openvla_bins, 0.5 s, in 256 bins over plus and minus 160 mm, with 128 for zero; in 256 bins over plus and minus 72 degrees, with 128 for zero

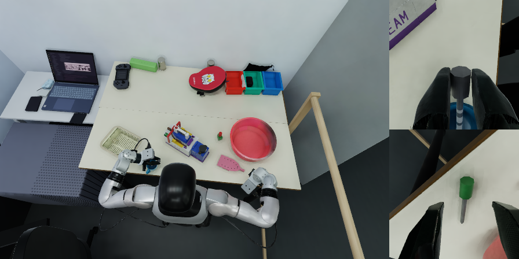R 306 254 1036, 11 35 93, -68 -66 33, 41. L -186 162 1038, 78 21 59, 11 88 -46, 15. Camera 1083, 2 -47 -88

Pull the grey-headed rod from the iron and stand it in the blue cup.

128 128 128 128 128 128 127 126 132 135 128 128 128 0
